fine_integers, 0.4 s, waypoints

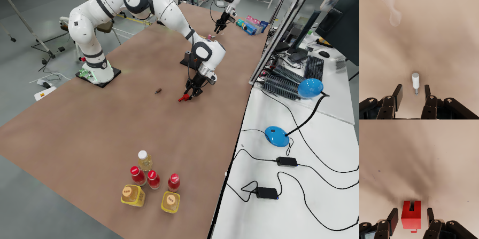R 615 -407 32, -28 -43 -86, 85 -53 -1, 51. L 509 515 57, -26 -33 -91, 78 -63 0, 39. Camera 834 -1081 767, -20 53 -83, 89 44 6
61511,-40682,3171,24521,13733,-6884,5085,50902,51491,5661,26135,12451,-5750,3868

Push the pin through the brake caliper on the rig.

61197,-40659,3159,24582,13663,-6705,72,50881,51477,5682,26131,12440,-5765,3829
